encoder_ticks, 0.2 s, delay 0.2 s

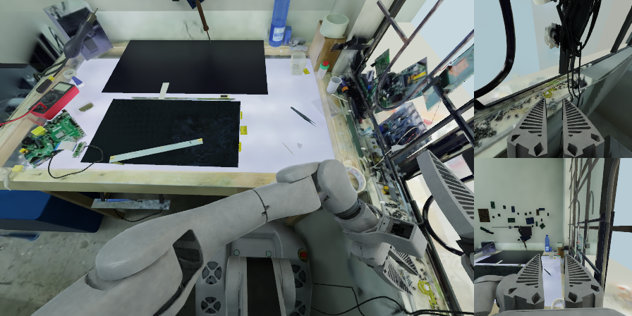R joints -147 -2 10 -168 10 -5 5, 374 -227 312, 99 9 -7, 9 -100 0, 59. L joints 29 3 75 -71 -13 6 -64, 219 -321 27, -53 -69 -50, -80 60 0, 40. Camera 233 75 551, 49 2 -87, 4 -100 -1
376,2027,2165,134,2162,1988,2107,59,2380,2087,2897,1245,1895,2117,1323,40

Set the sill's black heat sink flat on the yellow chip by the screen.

376,2027,2165,134,2162,1988,2107,60,2343,2034,2939,1355,1860,2051,1309,40
